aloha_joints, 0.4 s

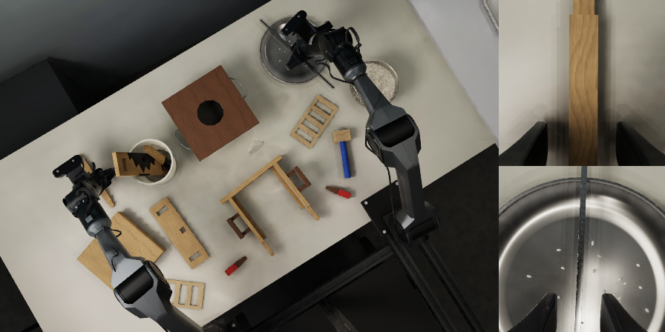R joints -3 138 -116 12 52 -25, 567 -303 71, 40 10 -91, 26 -97 1, 26. L joints 16 139 -112 -3 50 6, 541 370 17, 30 2 -95, 7 -100 0, 41. Camera 247 52 1331, 8 -5 -100, -52 -86 0
[0.275, 2.429, -1.957, -0.049, 0.881, 0.109, 0.41, -0.047, 2.406, -2.033, 0.201, 0.906, -0.431, 0.26]

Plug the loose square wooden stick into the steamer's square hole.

[0.277, 2.432, -1.936, -0.052, 0.851, 0.112, 0.07, -0.047, 2.406, -2.033, 0.201, 0.906, -0.431, 0.26]
